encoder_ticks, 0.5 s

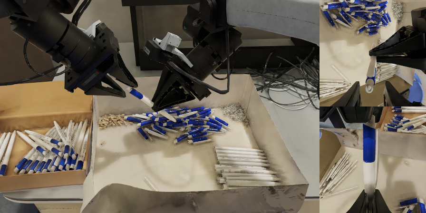R joints 23 134 121 -77 -56 -82, 363 -23 141, -33 77 -55, 94 32 -11, 8. L joints -31 107 100 -55 26 -46, 349 34 199, 14 -59 -79, 8 -79 61, 27. Camera -34 -11 492, 74 -3 -67, -7 -100 -3
2313,3577,3426,1174,1405,1115,8,1691,3263,3184,1424,2340,1530,27

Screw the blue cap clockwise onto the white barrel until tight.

2313,3574,3426,1174,1405,1114,0,1692,3259,3179,1428,2343,1527,0
